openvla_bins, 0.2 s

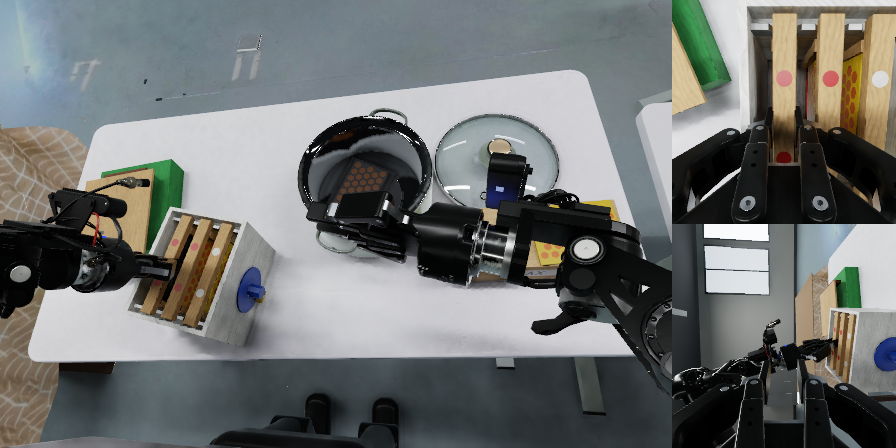R -13 -7 436, -90 -18 39, 30 39 87, 29. L -288 68 671, 24 10 97, 95 17 -26, 21. Camera 726, -18 -39 -90

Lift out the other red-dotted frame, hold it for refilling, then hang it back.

128 128 128 128 128 128 88 127 125 121 128 128 128 0
